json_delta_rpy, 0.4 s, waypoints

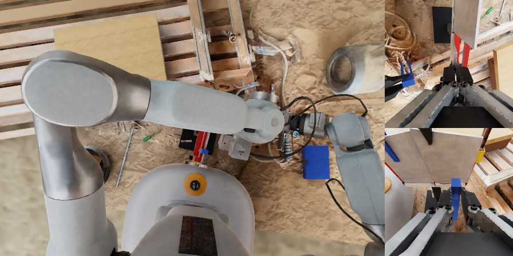R 388 -142 435, 9 81 -57, 99 -11 0, 14. L 352 -49 462, 8 15 -99, 9 98 16, 4. Camera 258 37 1233, 8 1 -100, 13 -99 0

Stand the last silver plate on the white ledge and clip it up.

{"right": {"position": {"x": 0.0, "y": 0.0, "z": -0.2}, "rotation": {"roll": -0.1, "pitch": 0.0, "yaw": 0.0}, "grip": 0.00}, "left": {"position": {"x": 1.3, "y": 5.9, "z": -9.2}, "rotation": {"roll": 0.6, "pitch": -0.1, "yaw": 0.1}, "grip": 0.00}}
